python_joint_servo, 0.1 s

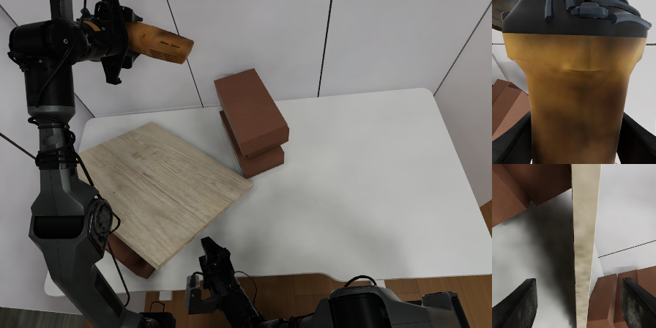R joints 91 128 -64 72 -65 -96, 165 161 134, 83 51 -24, 42 -26 87, 60. L joints -1 114 -144 -9 72 -72, 524 244 455, 78 -20 -60, 54 -28 79, 55. Camera -4 -1 859, 47 7 -88, -4 -99 -10
right.servo_j([1.590, 2.228, -1.122, 1.254, -1.136, -1.675])
right.gripper.move(0.060)
left.servo_j([-0.022, 1.993, -2.516, -0.158, 1.249, -1.250])
left.gripper.move(0.055)

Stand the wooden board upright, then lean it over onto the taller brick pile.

right.servo_j([1.545, 2.282, -1.205, 1.218, -1.142, -1.689])
left.gripper.move(0.015)
